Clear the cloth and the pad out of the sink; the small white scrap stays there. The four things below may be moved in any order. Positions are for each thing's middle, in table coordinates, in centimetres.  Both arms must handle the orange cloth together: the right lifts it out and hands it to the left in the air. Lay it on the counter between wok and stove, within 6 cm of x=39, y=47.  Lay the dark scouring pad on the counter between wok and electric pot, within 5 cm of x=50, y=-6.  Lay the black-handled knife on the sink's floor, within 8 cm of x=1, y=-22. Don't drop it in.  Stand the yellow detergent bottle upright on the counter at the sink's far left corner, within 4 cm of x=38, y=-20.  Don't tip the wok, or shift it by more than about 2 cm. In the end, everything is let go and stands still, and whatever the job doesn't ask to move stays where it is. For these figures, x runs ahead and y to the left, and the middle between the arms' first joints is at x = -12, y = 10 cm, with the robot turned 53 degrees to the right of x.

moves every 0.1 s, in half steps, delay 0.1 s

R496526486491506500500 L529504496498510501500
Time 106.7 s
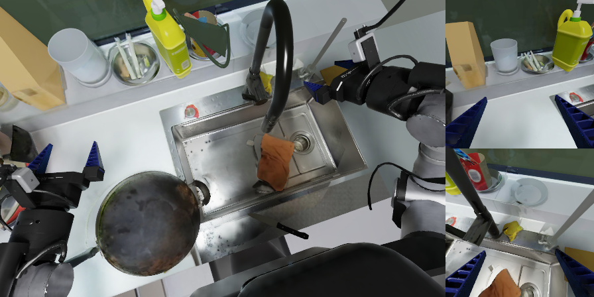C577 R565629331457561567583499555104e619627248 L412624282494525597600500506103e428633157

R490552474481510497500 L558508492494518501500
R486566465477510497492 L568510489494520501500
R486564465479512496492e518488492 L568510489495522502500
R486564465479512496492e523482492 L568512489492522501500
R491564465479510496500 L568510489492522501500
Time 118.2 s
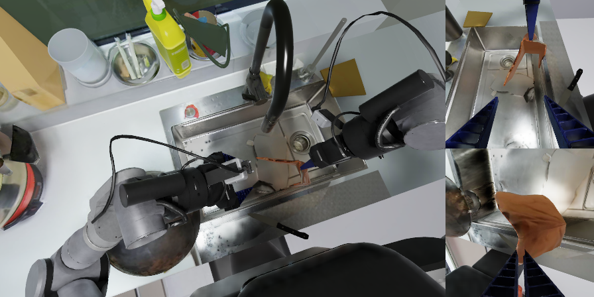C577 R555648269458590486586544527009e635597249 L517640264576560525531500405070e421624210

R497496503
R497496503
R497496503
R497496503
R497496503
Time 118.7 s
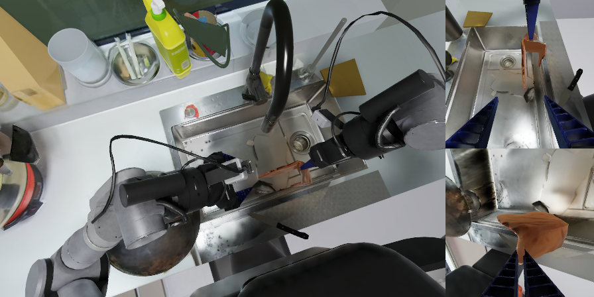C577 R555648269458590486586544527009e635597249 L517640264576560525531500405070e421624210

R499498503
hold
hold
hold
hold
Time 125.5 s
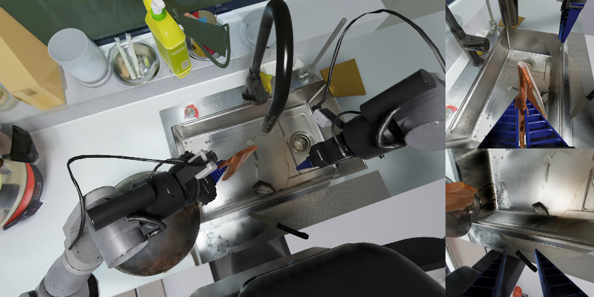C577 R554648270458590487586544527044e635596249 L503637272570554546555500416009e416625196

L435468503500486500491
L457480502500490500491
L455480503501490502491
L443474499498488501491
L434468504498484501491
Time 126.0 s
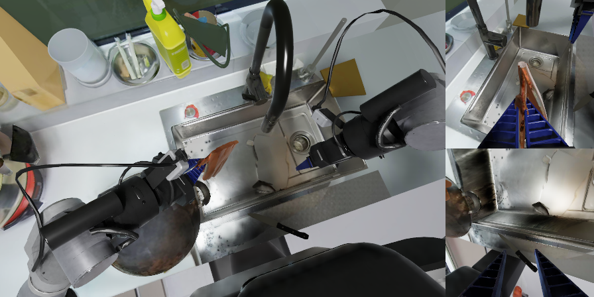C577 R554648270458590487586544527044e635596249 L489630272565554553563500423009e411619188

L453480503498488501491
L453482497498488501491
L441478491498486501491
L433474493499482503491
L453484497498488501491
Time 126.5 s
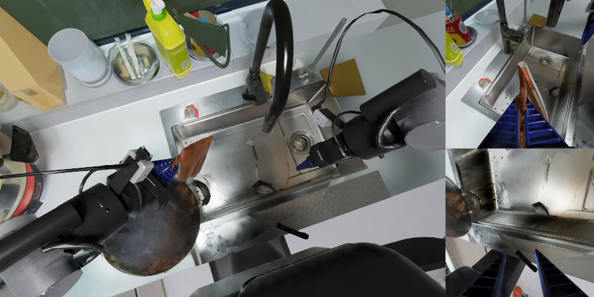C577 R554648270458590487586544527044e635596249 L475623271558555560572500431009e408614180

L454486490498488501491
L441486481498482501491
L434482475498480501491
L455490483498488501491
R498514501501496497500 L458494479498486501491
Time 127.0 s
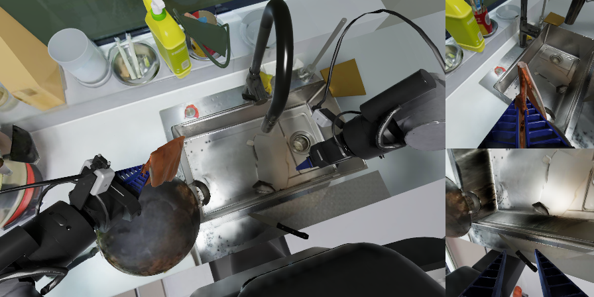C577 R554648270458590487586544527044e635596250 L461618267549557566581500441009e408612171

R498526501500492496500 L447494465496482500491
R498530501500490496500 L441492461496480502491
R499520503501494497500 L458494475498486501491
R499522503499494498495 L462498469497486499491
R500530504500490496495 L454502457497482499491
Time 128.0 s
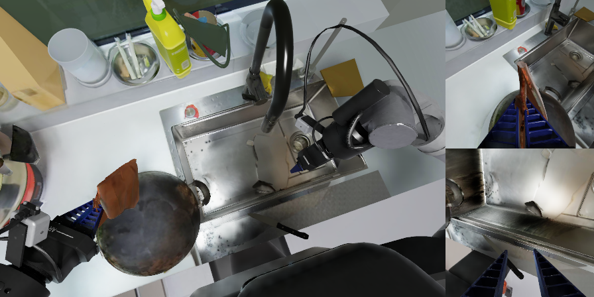C577 R554661270466592482583538540040e631602254 L437617249528561574594499466009e417617153

R497522503501492497500 L463502466498486501491
R499522503498494496493 L465504465498486501491
R500530504500492496493e489506514 L455504452496482500492e530492449
R499534503500490496500e487506515 L448504447496480500491e536484442
R499522503501492497500 L462504464497484499492
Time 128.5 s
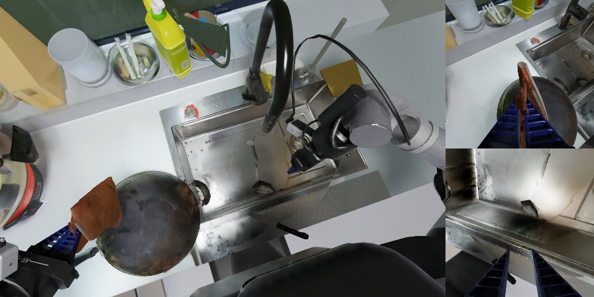C577 R554669270471593479581536546034e627606257 L426617237516563576598499480009e423618144

R497522503501494497500 L466506463497484499491
R498528505500492496500 L458508451497480497492
R499532503500490496500 L453508444497478497492e545486449
R499522503501492497500 L468506462497486499492e536476453
R498524501500492496493 L469512459497484497492
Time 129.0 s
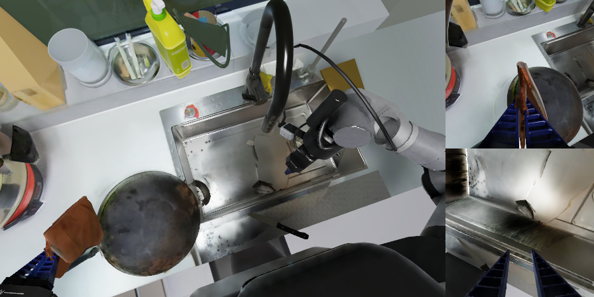C577 R554676270476594477578533553034e624609259 L416618226505565576600498495009e432617135

R498530505500492496493e484504514 L464516448497480497492
R497532503500490496500e484504514 L460518439497476497492
R500522504502494495500 L472512458497484497492e540482467
R498522501501494497500 L474514457496484495492e541476464
R500530504500490496500 L470522443496480495492
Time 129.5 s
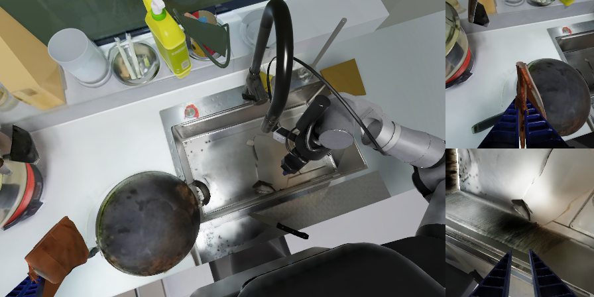C577 R554683271481595476575530558028e621611262 L408622215495567574599496510009e442616127

R499534503500490496500 L466524439498476495492
R497522503501494497500 L479516457498484495492
R499522503500494496493 L480518456498484495492e538484478
R498528505500490496493e482506513 L476526443498480495492e550484475
R497534503500490496500e480506513 L475534435496476491492
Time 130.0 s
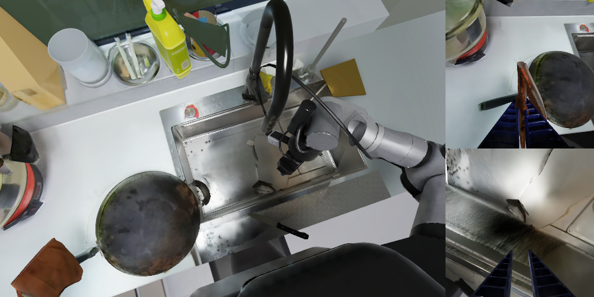C577 R554691271486596474572527564023e617615263 L401627201485569571596493527009e452614122

R498524505501494497500 L483522457498484495492
R496522502501492497500 L487524457498484495492
R497528503502492495500 L484532444497480493492
R496532502499490494500 L482536436496476491492e541490488
R499522503500494496500 L487524457499484492492e528486490
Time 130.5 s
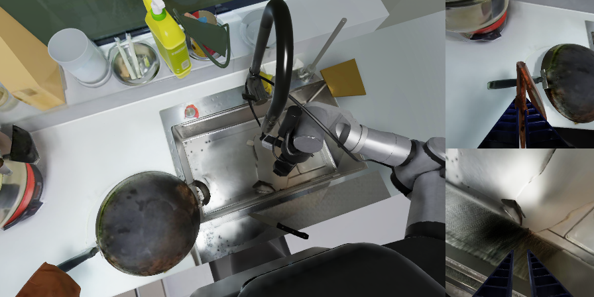C577 R553698271492596473567525570022e612618265 L396633188477572566589489543009e461615120

R497522503501496497493 L487524456499484492492
R496530502502492495493 L484532444499480492492
R494534501501492493500 L482536436497476493492
R496522502500494496500 L489524457498484495492
R496522502502496495500 L487524457499484492492
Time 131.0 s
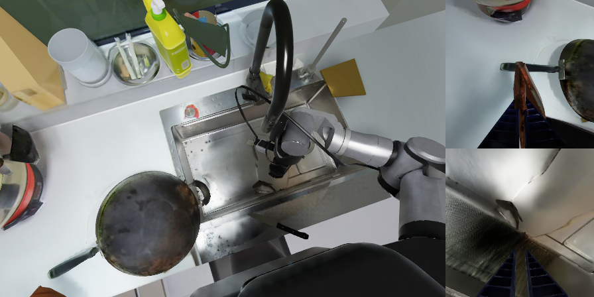C577 R553706271498596473564522574016e607622266 L392640175471574560580485558009e467614119

R493528499503496492500 L484532444499480492492
R491530495501494493500e470508511 L482536436498476490492
R496520500500496496500e481502511 L489524457499484494492e511490495
R493520499502498495500 L487526457499486494492
R487528495503498492500 L484536446498482490492
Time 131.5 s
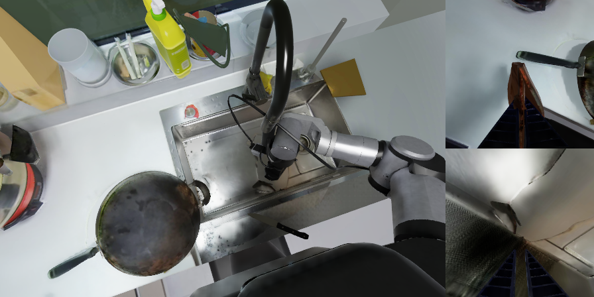C577 R552712270504597474562518577016e601624267 L388647162466577554569481569009e470613119

R486530493502498490500 L480538441500480489492
R489528494504498489500 L480540445501484488492
R488528492504498489500 L478544446503486488492
R485526491502498490500 L477546449503488488492
R486526493504500489500 L478548451504490485492
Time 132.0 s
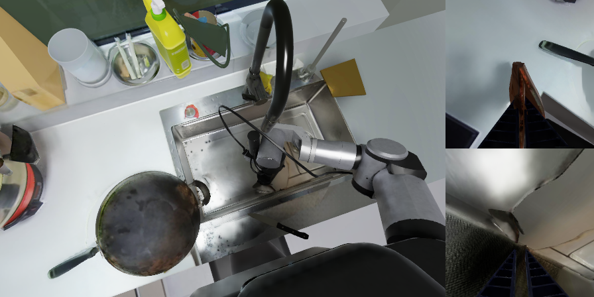C577 R548720267512596477561511578016e593629266 L382657148466580550557475578009e467613119

R488526492504500489500 L480550454508492483492
R488524492503500492500 L480546461509492485492
R493516499504500494500 L489532474504494489492
R493512499502500495500 L492528482503498492492
R491512500502500495500 L492528482505498491492
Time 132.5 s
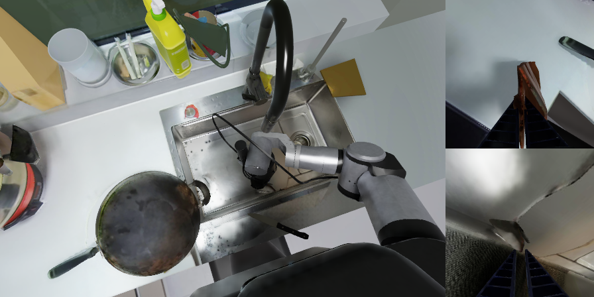C577 R546726265519596479562505578016e585633265 L377666138472581552549466580009e457612120

R493510499 L494528483505496491492
R496508500503502497500e485496505 L496524486503498492492
R496508500e484496507 L497520488503498492492
R495506502501500497500 L498516490502498495492
R496504502 L499512494
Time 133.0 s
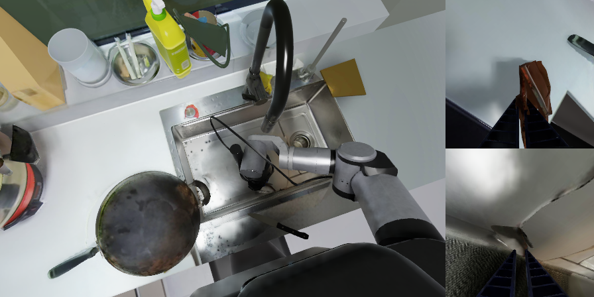C577 R545729264522595480563502578016e581633265 L375672134475580554546461580009e449611122

R495502502501500497500 L500510496503500497492
R496502502 L500512496
R496502502 L499512494502498495492
R497504503504500498500 L499512494e485488500
R496502502 L501508497e493488499
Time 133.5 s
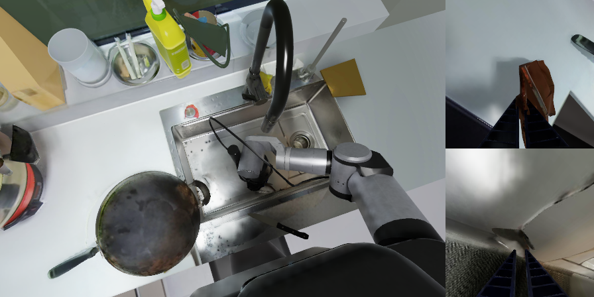C577 R544730263524595480563501578016e579634265 L374674133477580556545458579009e446611123

L506506493
L503502497
L501502497
L501502497
L503502497
L503502497
L503502497
L504502498
L502502499
L501504497
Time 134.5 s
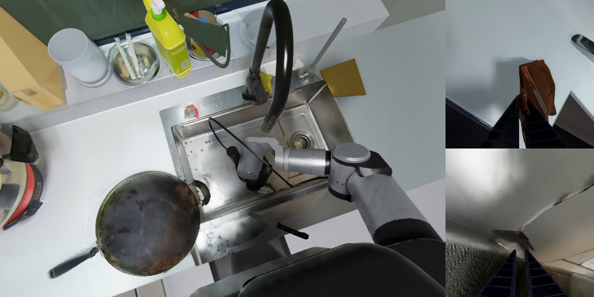C577 R544730264524595481563500578016e578634265 L374674133477580556545458579009e445610123

L503504497
L504502498
L502502499
L501504497
L503504497499500498527
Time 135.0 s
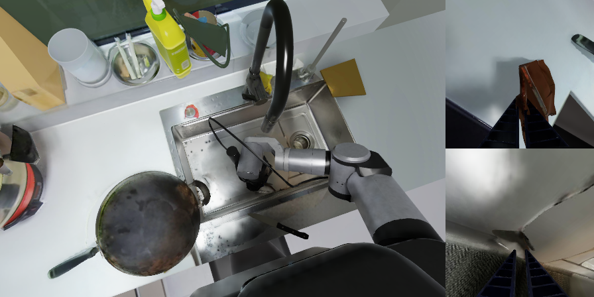C577 R544730264524595481563500578016e578634265 L374674133477580556545458579009e445609123

L502502499499500498527
L502502499500500500519
L504502498
L504502498
hold
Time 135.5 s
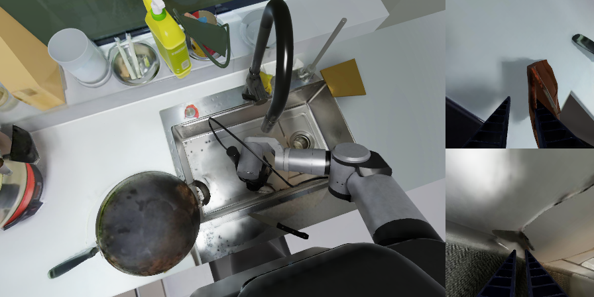C577 R544730264524595481563500578015e578634265 L374674133477580556545458579034e446609122

hold
L510476482495500502500
L515450465487502506500
L519436463483504510500
L520436471483506510500
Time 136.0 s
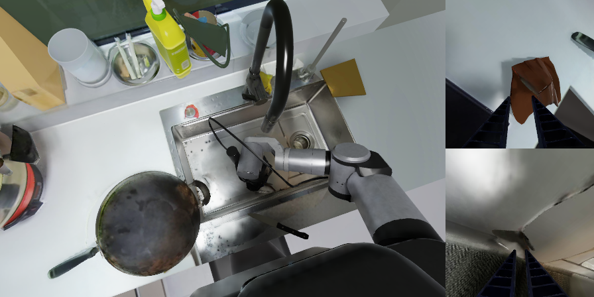C577 R544730264524595481563500578015e578634265 L376668129475582551547464581034e450607120

L516444502482510513500
L514452531480514518500
L514460546480518520500
L512460547480518518500
L508478527487510510500
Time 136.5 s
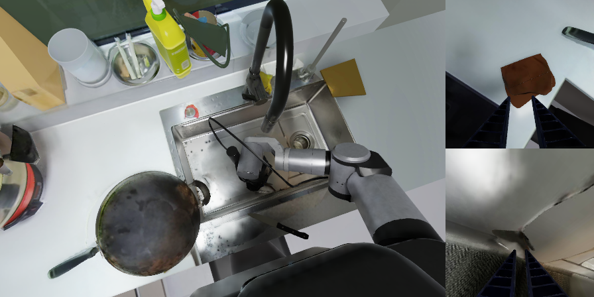C577 R544730264524595481563500578015e578634265 L380655133468586540559485579034e463603116

L503494507
L501500497
L501500497
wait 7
L495506528498506501500
L490510557497512503500
R501502497500508500500 L487514574497516503500
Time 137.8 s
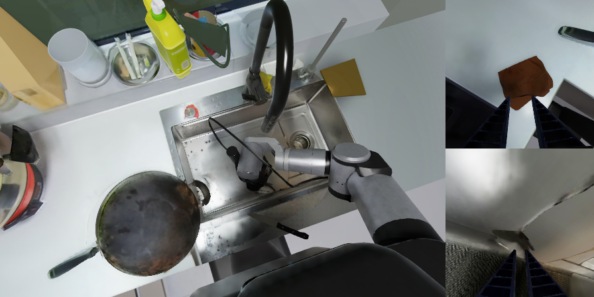C577 R544730264524595481563500578015e578634265 L380653139466586538563491577034e465603115

R502504495500518500500 L487514574497514503500
R503506492498524501500 L490514575497514503500
R506508493497524499500 L490514575497516503500
R504508494500524500500 L492512576497516503500
R503508492500524500500 L496512574497516503500
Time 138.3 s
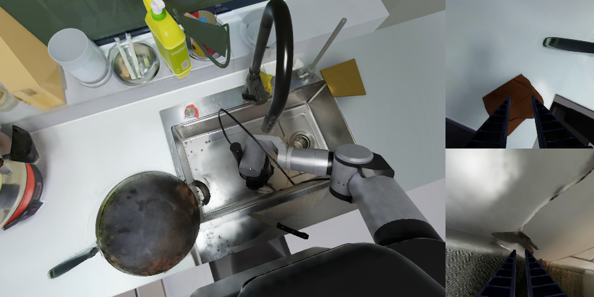C577 R544731263521595477575500567015e580634264 L376657157468587539572496569034e459606117

R504510494498516501500 L503510575497516503500
R503512497498510501500 L508510576497516503500
R504512498 L514508575498516501500
R499512498 L518506573498516501500
R495508498 L523504571498516501500
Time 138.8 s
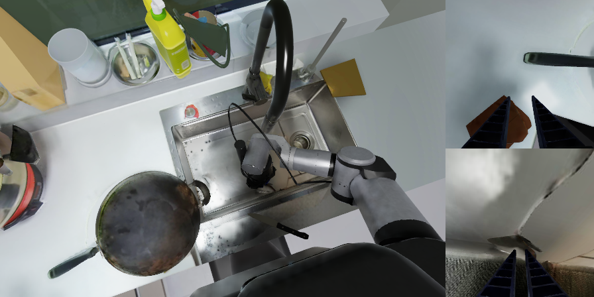C577 R544733262518595475581500558015e581635263 L378659175471587540581500559034e454608119

R494504501 L527502571500516500500
R490504502 L530500567500516500500
R488504503 L534500566500516500500
R486504504 L537500567500516500500
R483502506 L537500567500516500500
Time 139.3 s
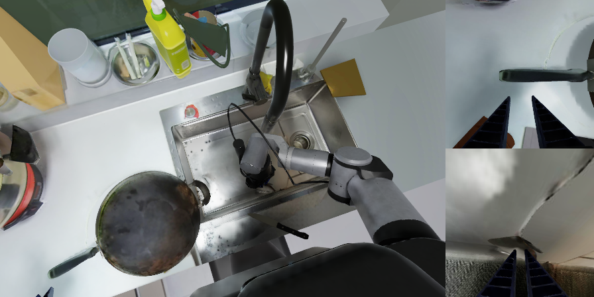C577 R544734262519595474581499558015e579635263 L385659192476587543587500548034e448609121

R480502509502498504500 L538500564497516499505
R478504510504496505500 L538502564497516499505
R478504510504494505500 L538502564500516500500
R477504512504494505500 L537500562500516500500
R475504513504494505500 L538500564499516498500
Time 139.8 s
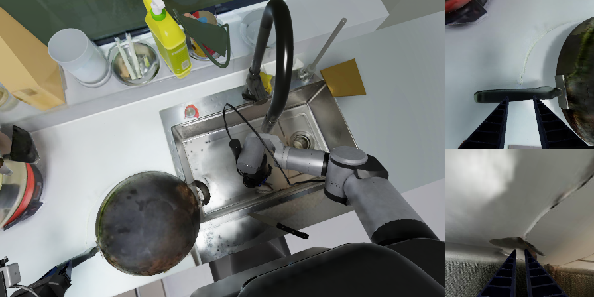C577 R541733263520595476579499561015e576635263 L394659208481587546593501537038e440610126

R475506513504494505500 L538500564499516498500
R475506513503494507500 L537500562498516501500
R475506513503494507500 L537500562498516501500
R475504513504494505500 L537500562500516500500
R475504513505494506500 L537500562500516500500
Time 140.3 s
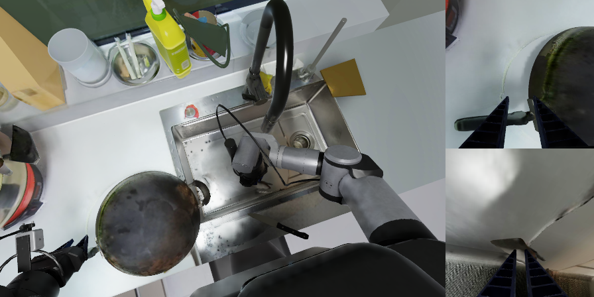C577 R537733265519596478576500565015e573635264 L403659225488587547597500525038e428610134

R475506513505494506500 L537500562497516499500
R477506512504494505500 L537500562497516499500
R474506516504494505500 L534500561500514500505
R476506515505494506500 L534500561500514500505
R476506515505494506500 L535498563498516501500
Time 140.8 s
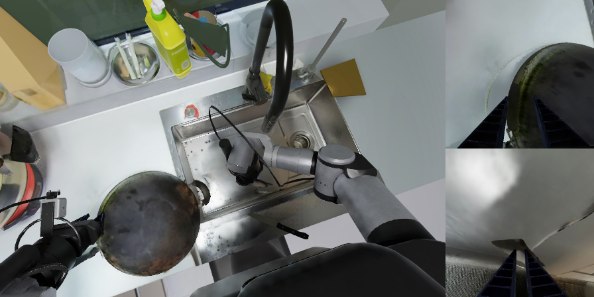C577 R533733268519596481572499569015e569634264 L412659241494588548599500512041e416608147

R475504513503494507500 L533498564498514501500
R475504513503494507500 L532500562500514500500
R475506513504494505500 L534500561500514500500
R475506513504494505500 L532498562500514500500
R475506513504494505500 L532498562500516500500
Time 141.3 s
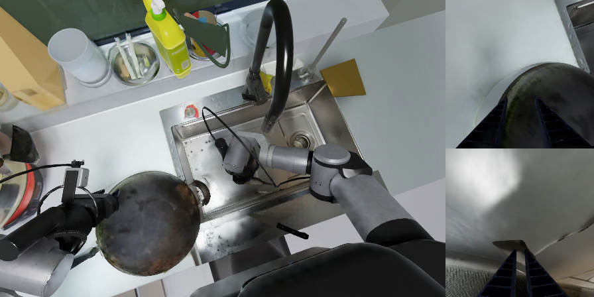C577 R530733270518597483568500573015e566634264 L421659257500588547600500499042e407605163

R483506510502498505500 L518500536498508501500e487488543
R483504510502498505500 L517498532498506501500e491492539
R483504510504496505500 L519500537498510501500
R483504510504496505500 L519500537500510500500
R487504506 L511500519
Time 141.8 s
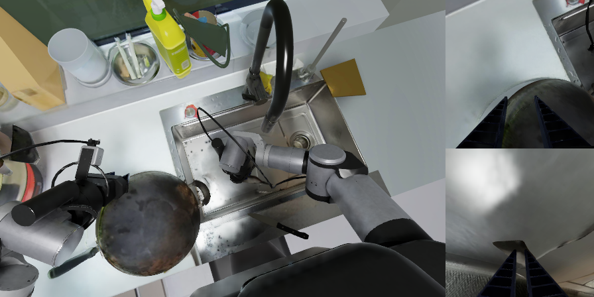C577 R527733272518597485566500575015e563633264 L427658268505588547599500490042e404604176

R489504505 L507500516
R489504505502498504500 L508500518498504501500
R489504505 L510500517
R491504504 L508500514500504500500
R493504503 L506502513
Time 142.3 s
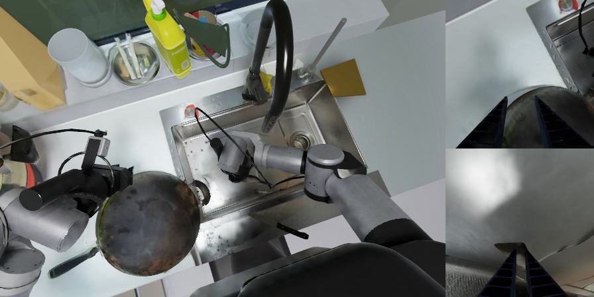C577 R525733273517598486565500576015e562633264 L430658273506588547599500487042e405606183

R495502502501498502500 L505502511
R495502502e497492508 L504500509498502501500
R495502502e497492508 L503500507
R497502503 L504500509498504501500
R499502503501498502500 L502502505
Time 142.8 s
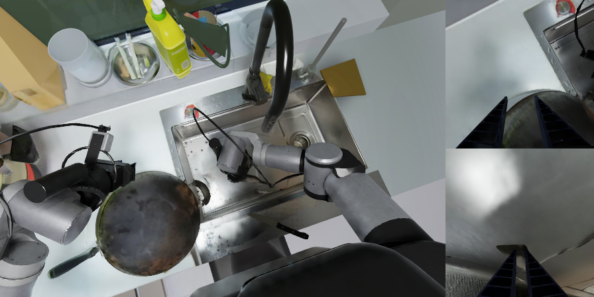C577 R524734273516598487564500577015e561632265 L432658276507588547599500485042e405607186

hold
hold
hold
hold
hold
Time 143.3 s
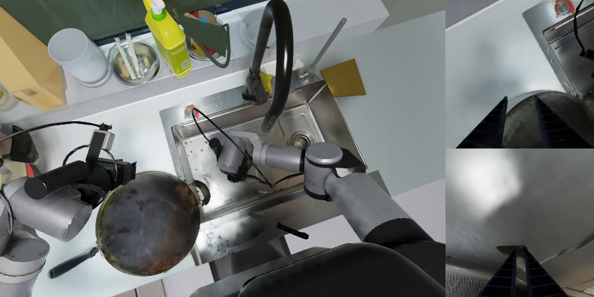C577 R524733273515598487563500577015e562632265 L432658277507588546599500484042e405607187

hold
hold
R512476503499506498500
R522448505501510497500
R523456507502522499500
R519476503501532502500
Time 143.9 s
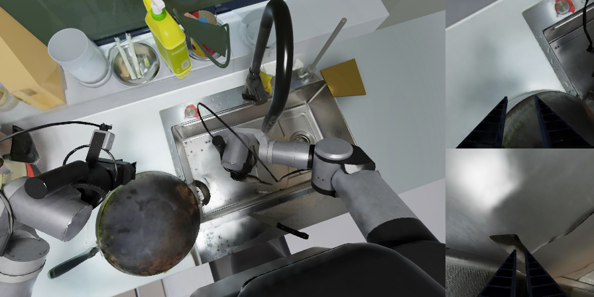C577 R527728275516598487568499573015e567630268 L432658276507588546599500484042e405607187

R528484503500536500500 L530510498500510500505
R526484504502536499500 L557518494498518501505
R526486504502536499500 L569522493498522501500
R526486504502536499500 L568520496498524501500
R528486505502538499500 L567522494498524501500
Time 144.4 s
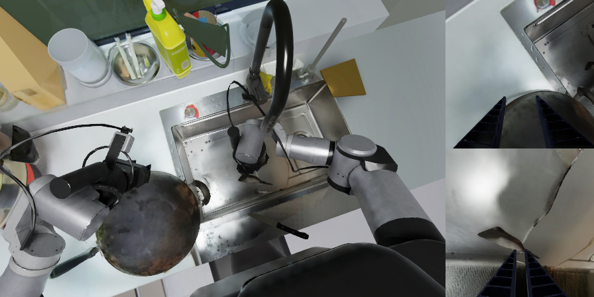C577 R534724276512598485588497547015e579629269 L443662275513589543596500471047e407610190

R526486504500538500500 L566520495499522503500
R526486504500536500500 L567522494498522501500
R524486505502536499500 L568520496498524501500
R526486504502538499500 L566522495498522501500
R526486504503536501500e543504483 L567520494498522501500
